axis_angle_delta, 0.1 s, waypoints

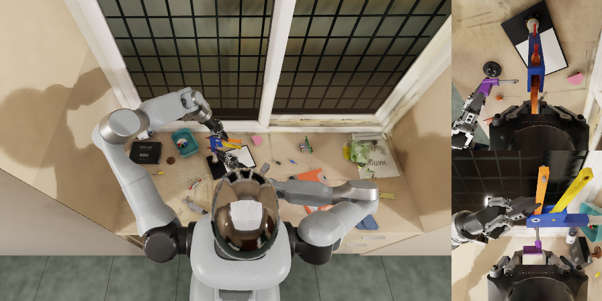R 439 87 287, 63 78 -1, -1 0 -100, 33. L 513 42 280, -7 -51 -86, 99 -14 0, 12. Camera -151 26 1309, 50 2 -86, 0 -100 -2

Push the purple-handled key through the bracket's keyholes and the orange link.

right position: 0.9 0.2 0.0; rotation: 0.19 0.04 -0.98 3.9; gripper: 0.0
left position: -0.1 0.1 0.1; rotation: -0.11 -0.79 -0.60 0.7; gripper: 0.0
